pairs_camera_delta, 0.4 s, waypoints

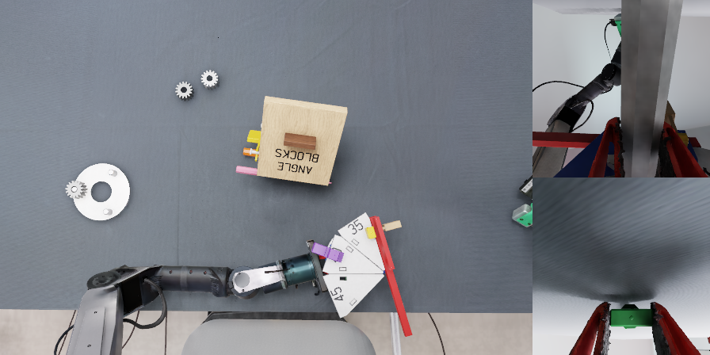R 650 5 971, 32 -42 85, -85 -51 7, 25. L 178 168 876, 97 -26 1, -26 -96 11, 24. Camera 995, -1 -11 -99

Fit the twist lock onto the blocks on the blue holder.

R: position x=+3 y=-5 z=-37 rotation rx=+0.5 ry=+0.2 rz=+0.3 grip=-25 | L: position x=+0 y=+0 z=+0 grip=-24
